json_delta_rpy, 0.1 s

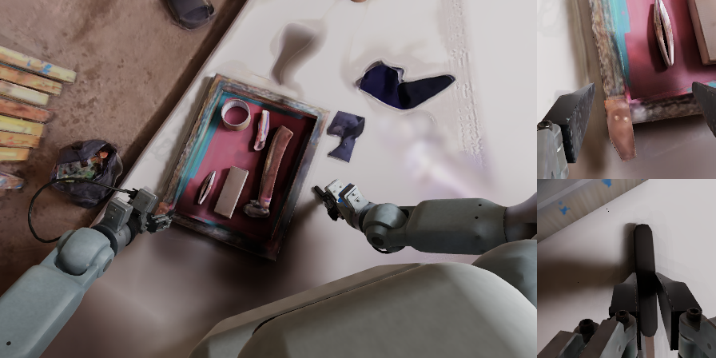R 277 -187 16, 45 18 -87, 38 -92 0, 14. L 375 234 152, 35 -40 -85, -75 -66 0, 68. Camera 129 35 1206, 21 -7 -98, -32 -95 0

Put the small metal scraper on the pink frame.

{"right": {"position": {"x": 6.0, "y": 5.4, "z": 13.6}, "grip": 0.00}, "left": {"grip": 0.68}}
